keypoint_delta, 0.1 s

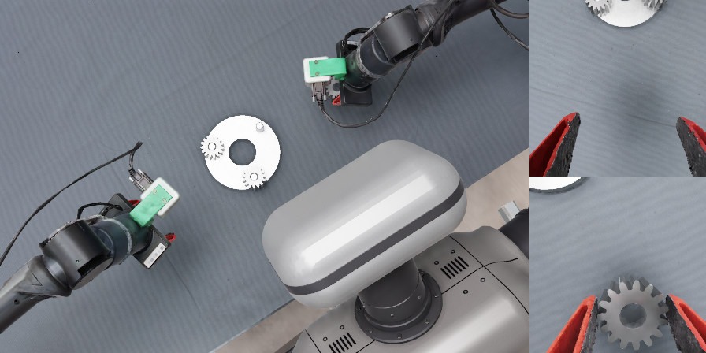R 127 1123 328, -32 95 -4, -7 1 100, 42. L -173 1031 86, 24 94 25, 73 0 -69, 65. Camera 1208, 0 99 15, 100 0 0

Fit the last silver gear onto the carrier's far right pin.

R479483498504500507495499479 L500500500503500497496500503
